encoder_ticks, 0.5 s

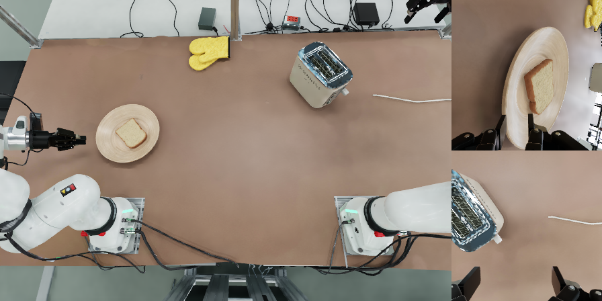R joints -1 6 -4 -88 -1 90 -2, 574 -580 424, -6 -3 -100, -5 -100 3, 88. L joints 39 15 14 -139 -44 107 62, 313 685 96, 21 -77 -60, 30 -53 79, 30. Camera -23 27 935, 32 3 -95, 0 -100 -3
2039,2120,2000,1047,2035,3077,2028,88,2496,2222,2210,463,1545,3265,2756,30

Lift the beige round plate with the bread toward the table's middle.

2039,2120,2000,1047,2035,3077,2028,89,2529,2312,2206,499,1492,3233,2884,31
